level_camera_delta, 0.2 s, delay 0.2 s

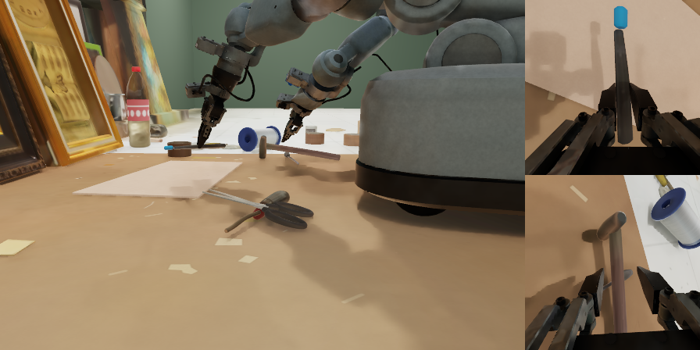R 71 135 1354, -37 68 64, 23 -60 77, 39. L -154 122 1041, -39 92 8, -29 -21 94, 15. Camera 215, 0 19 98, 100 0 0

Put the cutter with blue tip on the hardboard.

R500501499500500500499 L500504563503520502485
